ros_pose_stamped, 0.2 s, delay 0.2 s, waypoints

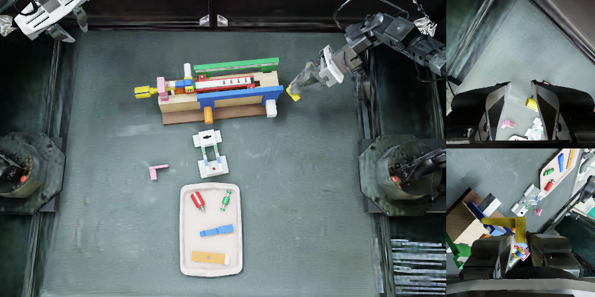R 175 -188 168, -37 69 -62, -70 23 67, 13. L 273 294 229, 8 -6 -99, 61 -79 10, 25. Camera -180 -17 993, 25 -1 -97, 1 -100 1
right_pose: {position: {x: 0.1746, y: -0.1875, z: 0.1678}, orientation: {x: -0.444, y: 0.784, z: 0.434, w: 0.009}}
right_gripper: {position: 0.0130}
left_pose: {position: {x: 0.2727, y: 0.2938, z: 0.2286}, orientation: {x: 0.945, y: 0.324, z: 0.030, w: 0.040}}
left_gripper: {position: 0.0248}

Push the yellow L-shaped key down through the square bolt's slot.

right_pose: {position: {x: 0.2015, y: -0.1736, z: 0.2061}, orientation: {x: -0.304, y: 0.778, z: 0.549, w: 0.026}}
right_gripper: {position: 0.0000}
left_pose: {position: {x: 0.2726, y: 0.2935, z: 0.2286}, orientation: {x: 0.944, y: 0.326, z: 0.033, w: 0.040}}
left_gripper: {position: 0.0260}
